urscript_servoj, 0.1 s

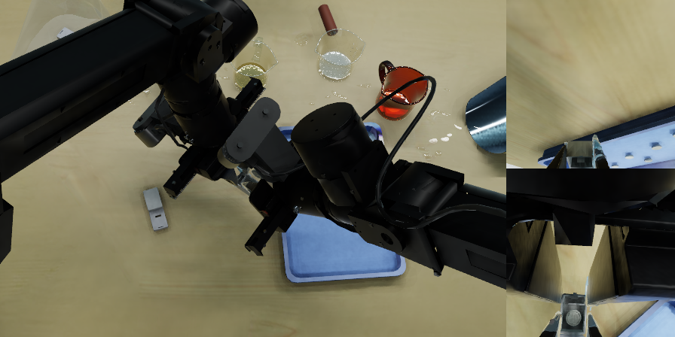R joints 44 87 45 -5 -7 -9, 266 -17 60, 38 56 -74, 82 -57 0, 16. L joints -36 120 97 -66 24 -92, 279 3 48, -25 -33 -91, 82 -57 -1, 17. Camera 2 12 711, 40 -4 -92, 0 -100 4
servoj([0.7730, 1.5176, 0.7803, -0.0849, -0.1173, -0.1604]) # right
rq_move(208) # right
servoj([-0.6311, 2.0975, 1.6876, -1.1502, 0.4248, -1.5970]) # left
rq_move(204) # left

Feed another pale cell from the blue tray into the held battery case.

servoj([0.6804, 1.4619, 0.7702, -0.1357, -0.1805, -0.2325]) # right
rq_move(197) # right
rq_move(247) # left
